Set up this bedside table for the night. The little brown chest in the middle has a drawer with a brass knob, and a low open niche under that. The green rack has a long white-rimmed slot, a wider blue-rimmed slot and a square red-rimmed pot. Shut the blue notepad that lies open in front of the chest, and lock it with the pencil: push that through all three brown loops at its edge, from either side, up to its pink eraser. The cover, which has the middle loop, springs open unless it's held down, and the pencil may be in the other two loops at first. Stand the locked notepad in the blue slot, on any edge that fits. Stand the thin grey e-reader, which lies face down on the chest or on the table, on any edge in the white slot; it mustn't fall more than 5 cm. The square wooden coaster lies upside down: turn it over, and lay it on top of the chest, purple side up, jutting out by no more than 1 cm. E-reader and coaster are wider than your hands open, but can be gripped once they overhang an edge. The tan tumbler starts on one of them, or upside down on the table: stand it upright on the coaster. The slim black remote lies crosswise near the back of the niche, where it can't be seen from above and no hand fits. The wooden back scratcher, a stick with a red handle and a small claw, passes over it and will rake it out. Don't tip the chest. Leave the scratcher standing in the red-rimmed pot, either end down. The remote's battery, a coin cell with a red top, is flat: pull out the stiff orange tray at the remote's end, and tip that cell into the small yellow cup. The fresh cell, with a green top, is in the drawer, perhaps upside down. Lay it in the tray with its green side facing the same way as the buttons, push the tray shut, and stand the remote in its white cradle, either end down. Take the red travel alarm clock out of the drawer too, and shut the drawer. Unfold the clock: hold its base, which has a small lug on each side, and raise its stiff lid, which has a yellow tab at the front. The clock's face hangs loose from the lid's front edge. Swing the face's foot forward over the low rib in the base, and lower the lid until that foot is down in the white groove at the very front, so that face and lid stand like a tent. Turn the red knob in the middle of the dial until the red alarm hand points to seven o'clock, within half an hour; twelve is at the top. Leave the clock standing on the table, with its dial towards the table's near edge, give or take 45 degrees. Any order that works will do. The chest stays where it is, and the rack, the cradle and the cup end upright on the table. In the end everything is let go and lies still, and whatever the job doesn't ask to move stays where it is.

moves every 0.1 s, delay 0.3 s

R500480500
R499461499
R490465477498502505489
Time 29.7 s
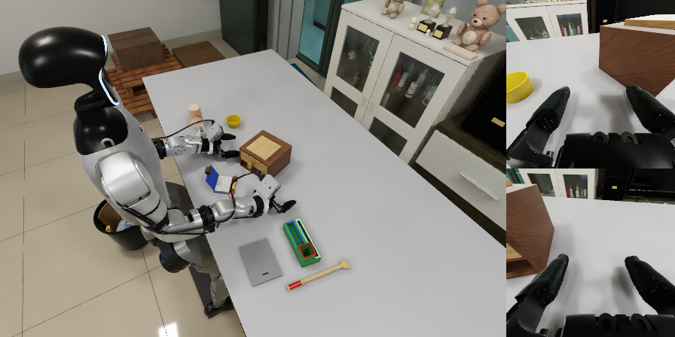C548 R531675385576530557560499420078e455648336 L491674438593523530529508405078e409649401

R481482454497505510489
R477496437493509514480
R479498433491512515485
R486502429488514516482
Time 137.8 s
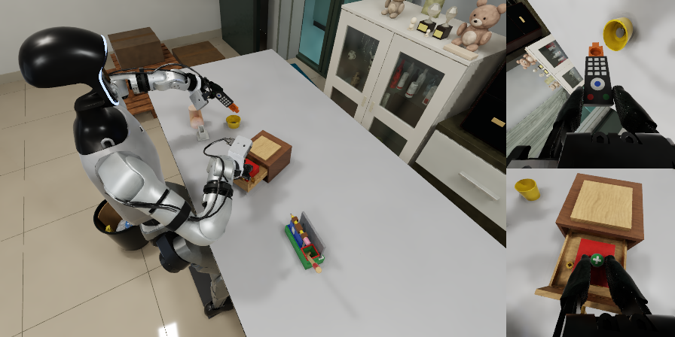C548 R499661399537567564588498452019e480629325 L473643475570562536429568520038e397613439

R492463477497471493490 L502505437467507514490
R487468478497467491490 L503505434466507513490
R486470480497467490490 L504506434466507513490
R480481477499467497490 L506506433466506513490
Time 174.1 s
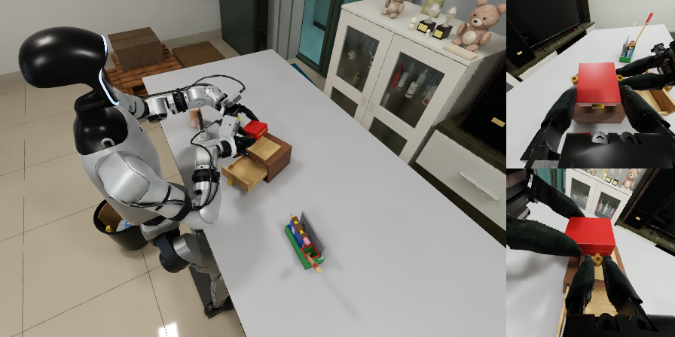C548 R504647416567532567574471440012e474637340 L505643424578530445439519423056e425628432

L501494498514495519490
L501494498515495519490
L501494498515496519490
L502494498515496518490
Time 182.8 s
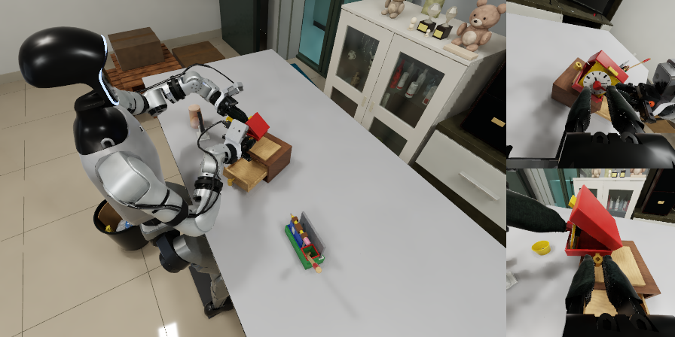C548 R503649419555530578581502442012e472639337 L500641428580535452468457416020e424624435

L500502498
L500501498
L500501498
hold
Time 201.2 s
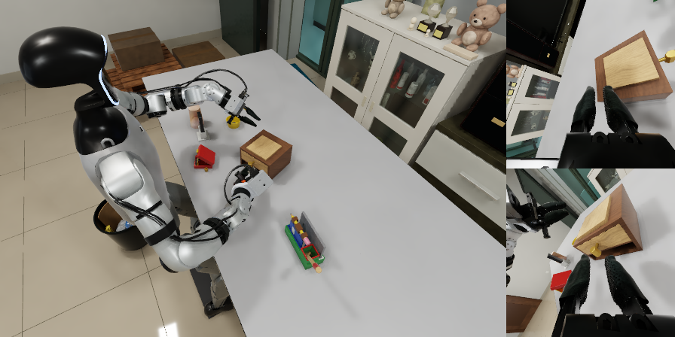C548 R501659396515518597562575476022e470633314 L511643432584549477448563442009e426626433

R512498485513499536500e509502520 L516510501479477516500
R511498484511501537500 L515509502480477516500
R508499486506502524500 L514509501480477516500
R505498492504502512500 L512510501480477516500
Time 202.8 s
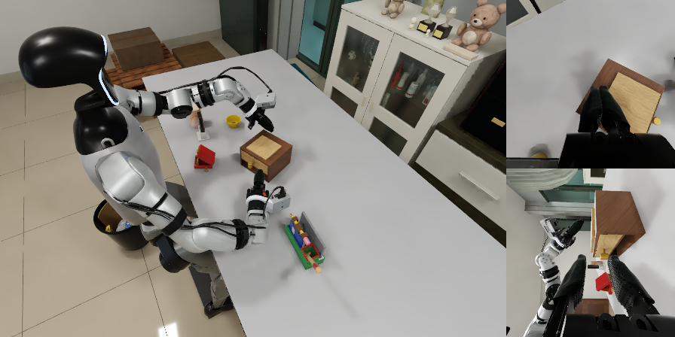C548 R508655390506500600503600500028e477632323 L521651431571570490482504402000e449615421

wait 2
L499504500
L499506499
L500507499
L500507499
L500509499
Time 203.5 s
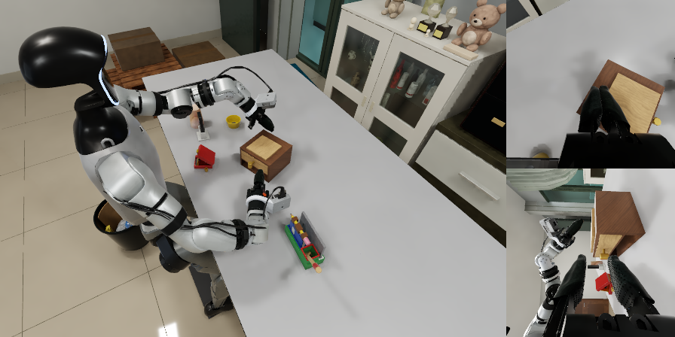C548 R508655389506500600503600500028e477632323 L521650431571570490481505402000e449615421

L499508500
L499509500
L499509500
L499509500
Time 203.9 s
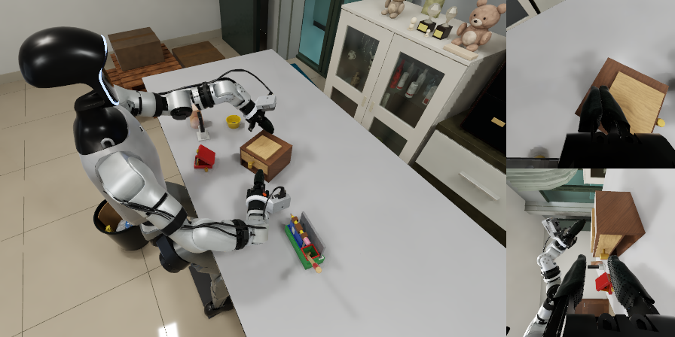C548 R508655389506500600503600500028e477632323 L521652431571570490481505402000e449616420

L499509499
L499509500
L499508499
L499508500
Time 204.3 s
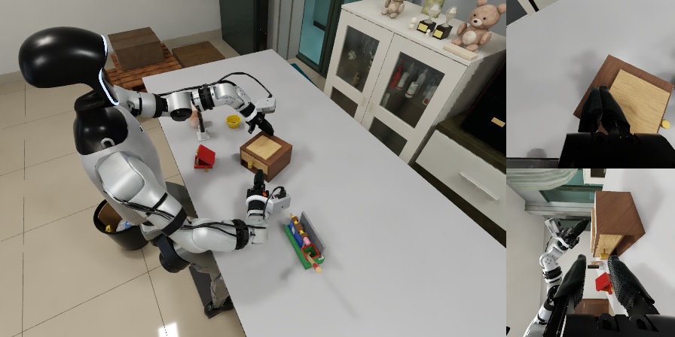C548 R508655389506500600503600500028e477632323 L521655431571570490481505402000e449617420

L499508500
L499508500
L499508500
L499509500
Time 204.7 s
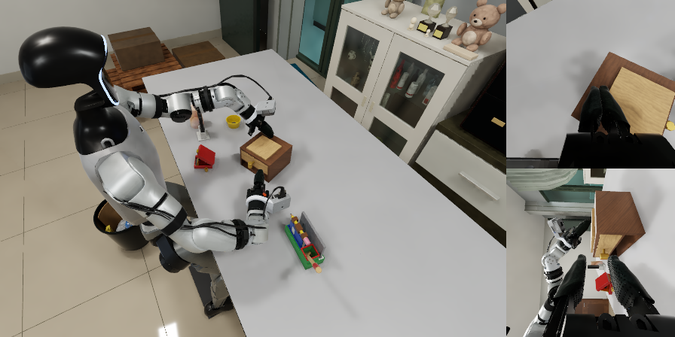C548 R508655389506500600503600500028e477632323 L521657430571570490481505402000e449618420

L499509500
L499507500
L498506499
L500500500500500500500
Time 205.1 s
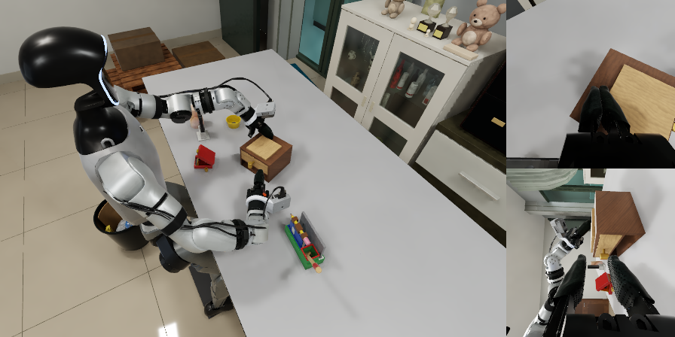C548 R508655389506500600503600500029e477632323 L521658431571569490481505402000e449618419

hold
hold
hold
L497501497
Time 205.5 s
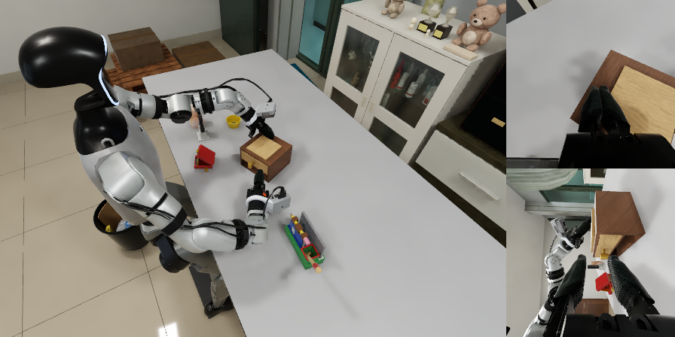C548 R508655389506500600503600500029e477632323 L522658431572569490481506402000e449618419

L495502494499500502500
L493502490
L492503488
L492503486
L492503485
L493503484
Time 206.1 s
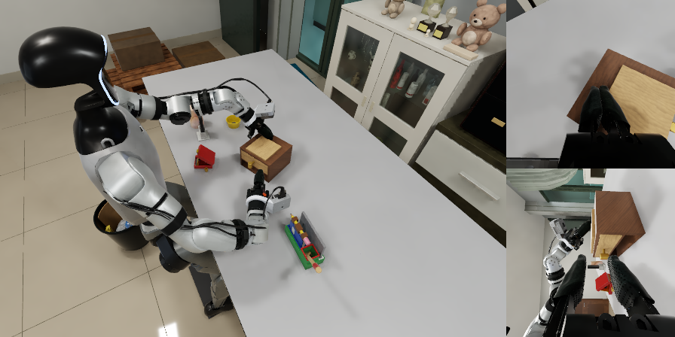C548 R508655389506500600503600500029e477632323 L521658429572569490481506402000e448620419

L493504484
L493504486
L494505487
L494505488498500502500
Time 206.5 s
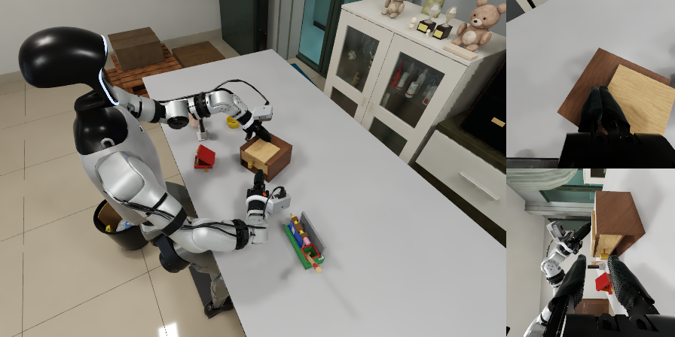C548 R508655389506500600503600500029e477632323 L519658425572569491481507402000e446624419

L494506488498500502500
L494506489498500502500
L495506492498500502500
L495506494498500503500
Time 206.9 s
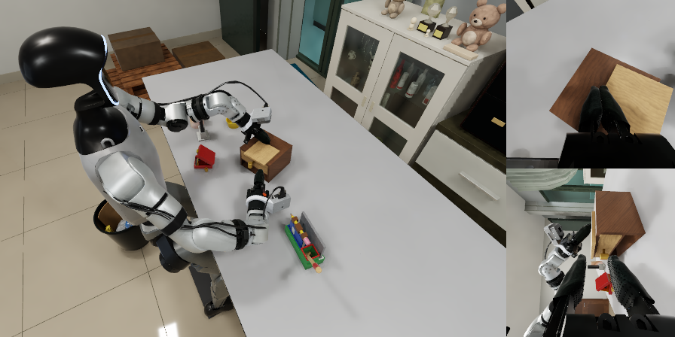C548 R508655389506500600503600500029e477632323 L518657422572569491481507402000e445626418

L496507496498500502500
L496507496498500502500
L496506496
L496506496498500502500
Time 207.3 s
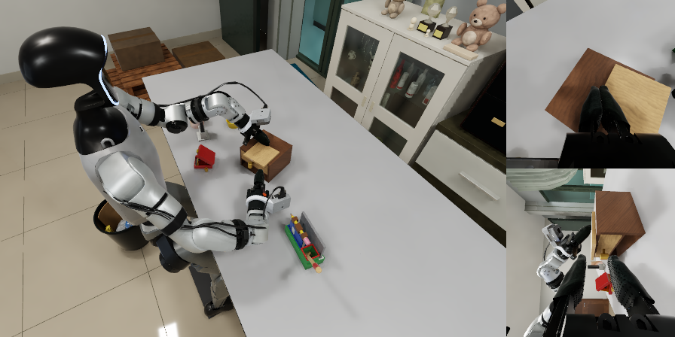C548 R508655389506500600503600500029e477632323 L517657421572569491481507402000e445626417

L496506497498500503500
L497506498498500502500
L497506498
L498505498
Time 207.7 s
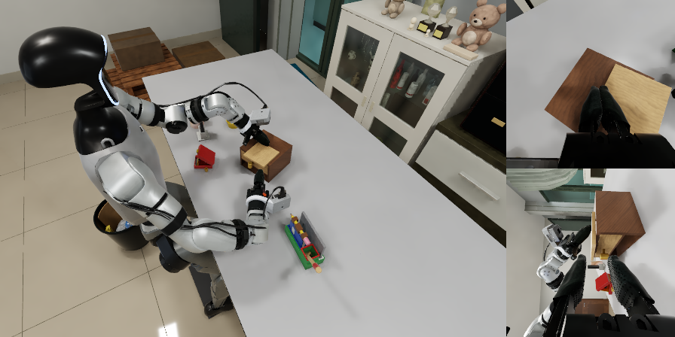C548 R508655389506500600503600500029e477632323 L517657421572569492481507402000e445627417

L497505498
L496506496
L495506495
L495505493
L495505492498500503500
L496505494499500503500
L496506495
L497505496
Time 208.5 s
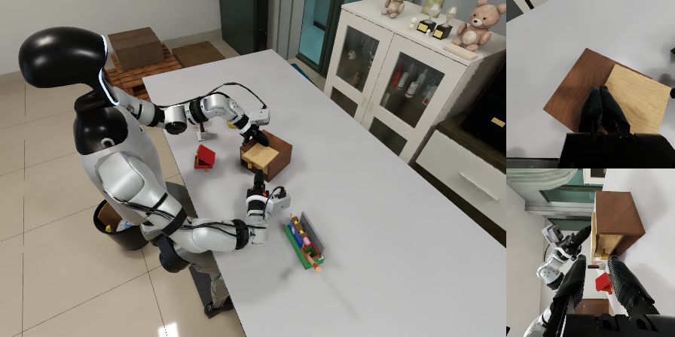C548 R508655389506500600503600500029e477632323 L517657420573568491482507402000e445627417

L497505497
L497505497
L497505497
L497505497
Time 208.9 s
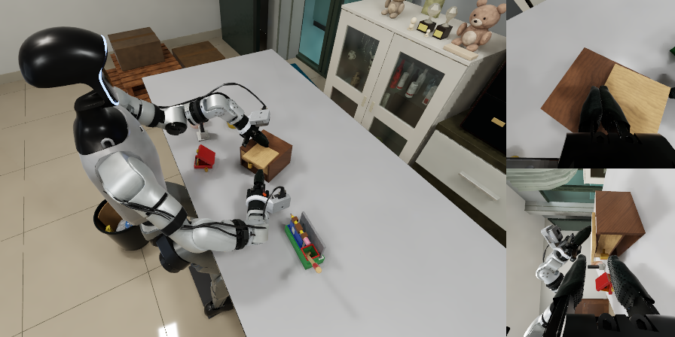C548 R508655389506500600503600500029e477632323 L517657419572569492482507402000e445627417

L497505497
R501500503 L497505497
R501500506 L497505497
R501501507 L497505497
R501502507 L497505498
R502502507 L497505498
R502502507 L497505498
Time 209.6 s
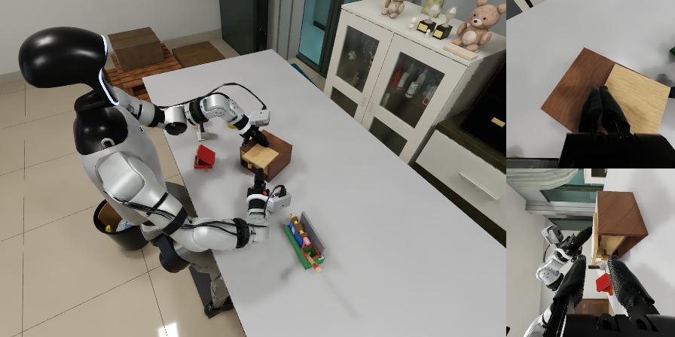C548 R508654391506499600503600501029e477632324 L517657419572569492482507402000e445627417

R502502507e499505511 L497505498
R502503508e499505511 L497505498
R502501506 L497505498
R503503504 L497505498
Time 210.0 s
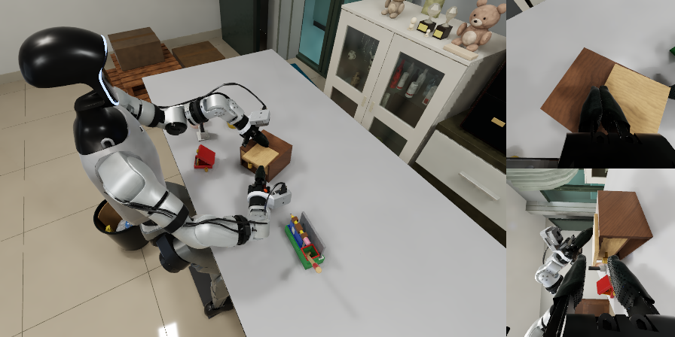C548 R509654393506499600503600501029e478632325 L517657419572569492482507402000e445627417

R502501507 L497505498
R501502507 L497505498
R500503507 L497505498
R499503508 L497505498
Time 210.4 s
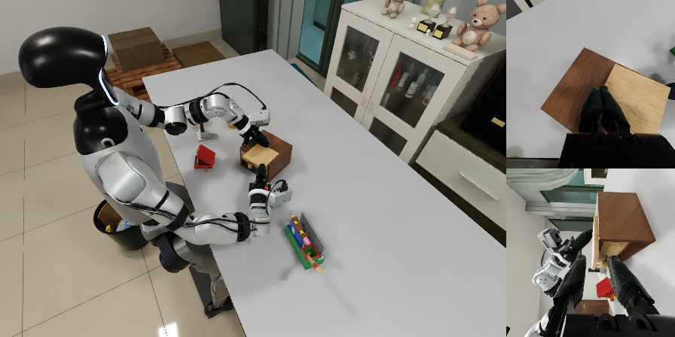C548 R510654395506499600503600501029e478633328 L517657419572569492482507402000e445627417

R499502507 L497505498
R499503507 L497505498
R500503508 L497505498
R499503508 L497505498
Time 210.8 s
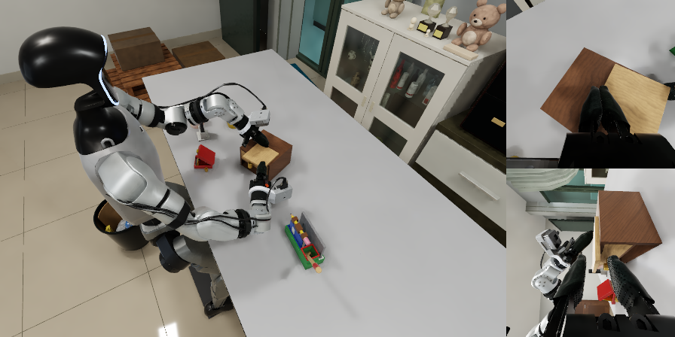C548 R510654397507499600503600501029e478633330 L517657419572569492482507402000e445627417

R499503505 L497505498
R498502502 L497505498
R498502502 L497505498
R498502502 L497505498
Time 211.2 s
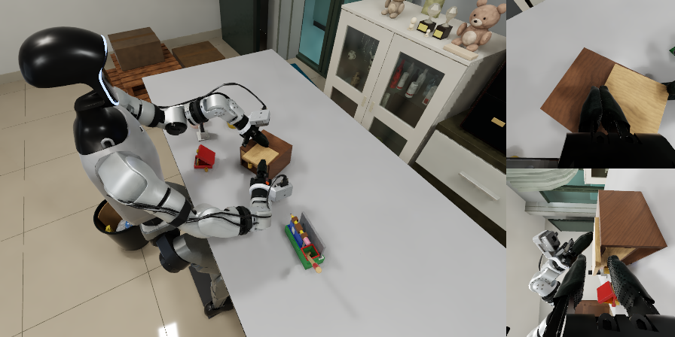C548 R511654399507499600503600501029e479633332 L517657419572569492482507402000e445627417

R498502502 L497505498
R499502501 L497505497
L497505498
L497505498
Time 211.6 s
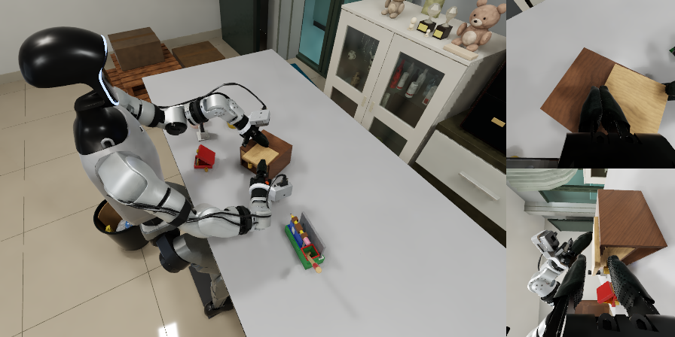C548 R510654400507499600503600500029e479633332 L517657419572569492482507402000e445627417

L497505498
L497505498
R500499500500500500471 L497505498
R500499500500500500471 L497505498
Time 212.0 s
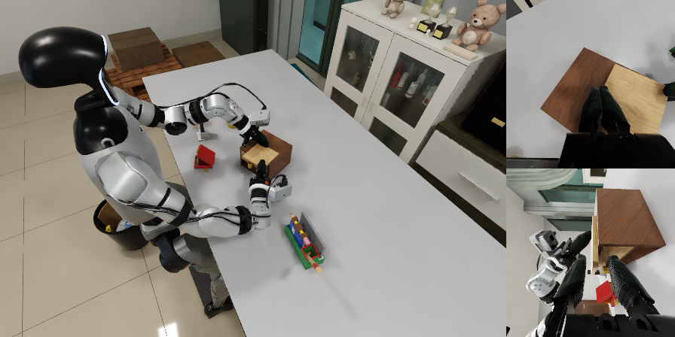C548 R510655400506500600503600500029e479633332 L517657419572569492482507402000e445627417

R500499500501500500484 L497505498
R500502500499500501493 L497505498
R500502500499500501493 L497505498
R500502500499500500493 L497505498
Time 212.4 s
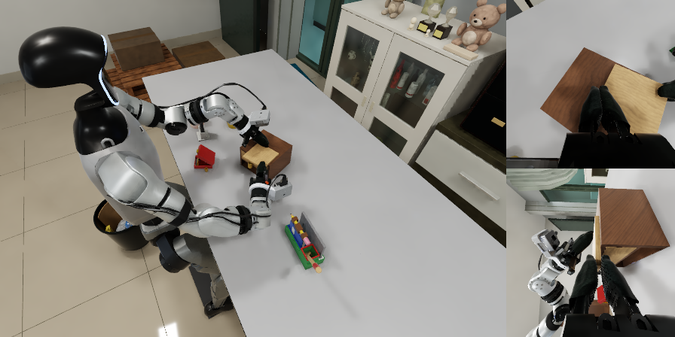C548 R510654400506499600503600501007e479633332 L517657419572569492482507402000e445627417

L497505498
L497505498
L497505498
L497505498
L497505498
L497505498
L497505498
L497505498
L500495501
L502485505
L490474512492505500514
L480462521487508496508
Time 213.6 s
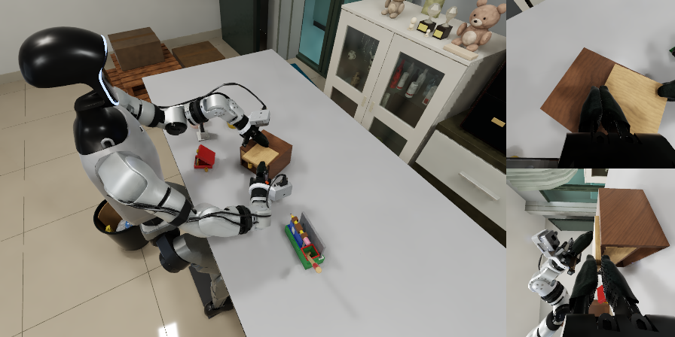C548 R510654400506499600503600501007e479633332 L517657419572569491482507402000e445627417

R499486499498502494493 L463459524483511492514
R498470499497503487493 L453462517480514491508
R498461499496506474493 L444469516483511490517
R499458500496507465493e478515484 L443470513487509488512
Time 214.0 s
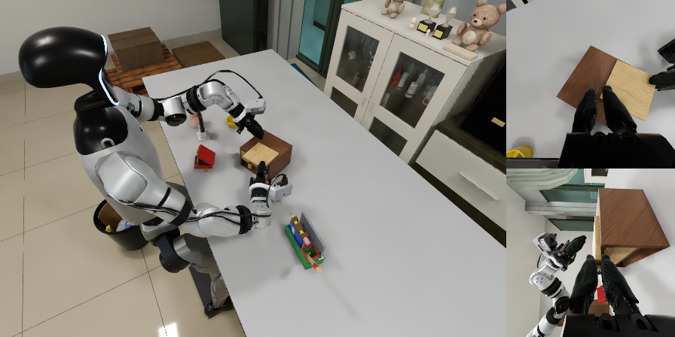C548 R510654400506499600503600500007e478633331 L511651425570569481477496403011e441624424

R501458501498508458493e480513489 L441476511492504486517
R503463499496508456493 L441478513496500485511
R503470498495508455493 L441483515500495483517
R501474499495506456493 L441486518504491481512
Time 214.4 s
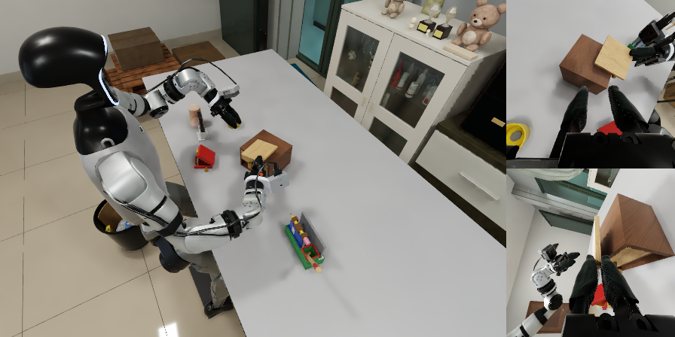C548 R508647400512505599530595491007e472638324 L490645430571559460467477408029e422626434

R499479501494505456493 L442493522508486479518
R497482501494503456493 L443496525511483478512
R496486502494503456493 L446503531513478477518
R497489502494502456493 L448509536515474477513
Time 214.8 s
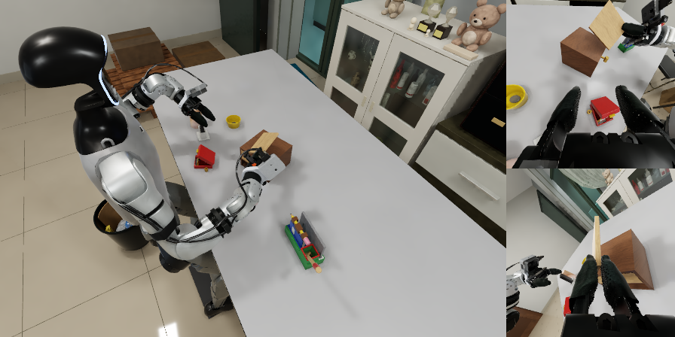C548 R509640400523503597571568481007e468640322 L467646433580547463471476407050e398633428

R496493503493501456493 L454516540515472479509
R496495503493501456493 L457522542515471481500
R496500503492501457493 L465527545514470485500
R495502504492500457493 L469531547512468487500
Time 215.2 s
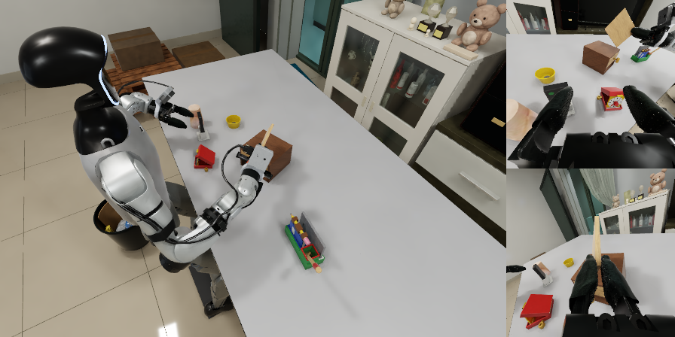C548 R510637401527497596594524474007e466640320 L449650441596525491493488401070e384640407

R494505505491499457493 L480533555511468492500
R493505506491498456493 L486535560510469496500
R493507505491497457493 L490525540506480500500
R492510506490496457493 L489514518503490502500
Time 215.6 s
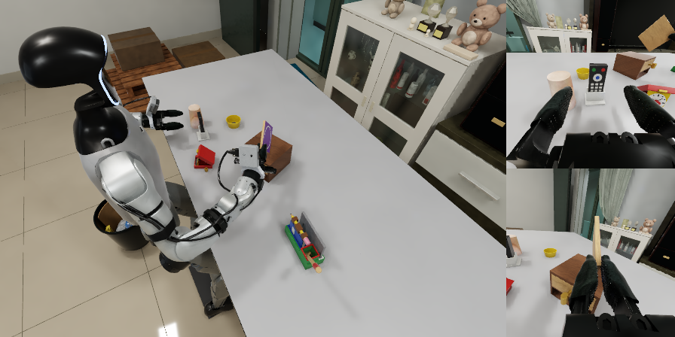C548 R510638402526492596592474472007e466641322 L439658457596504527527499404072e390645398

R491512506490495458493 L491504504502496502500
R490514506490494459493 L494500502502498502500
R489516506489492460493 L495498502502499502500
R489518505489491460493 L496498502
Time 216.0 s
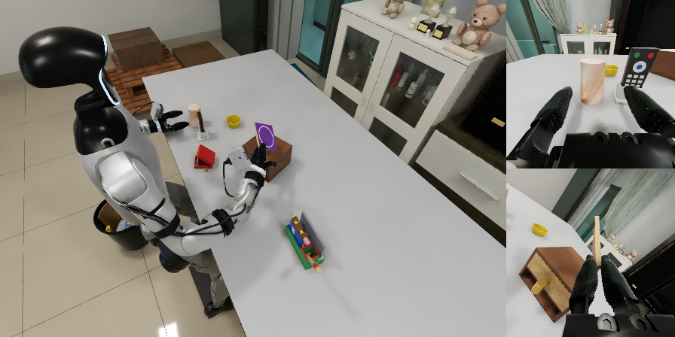C548 R510641404519490598567429479007e469639325 L437666469588499547547502412072e397647404

R489521504488490461493 L497498502
R489523504488490462493 L498498501
R492527502491493475493
R497529500495497487493
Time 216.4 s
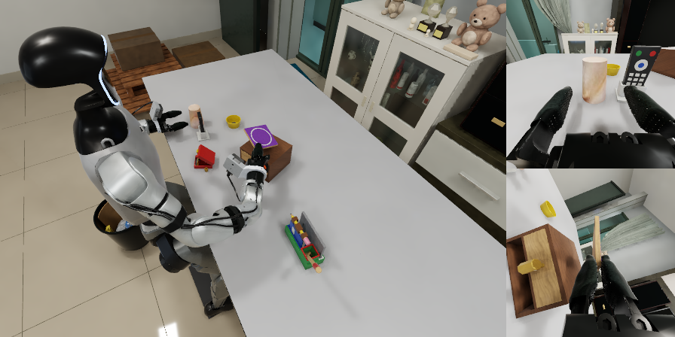C548 R508644406506493600525404491007e475636328 L436666469588500548548503412072e397647404

R502520499498500496493
R502510499
R503501499
R502499500
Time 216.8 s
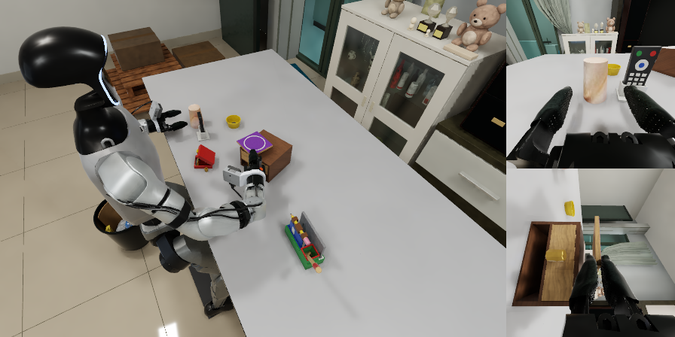C548 R504652407496500600499400500007e478633331 L436666470588500548548504412072e396646404

R502499500
R503498501
R502498501
R502498500
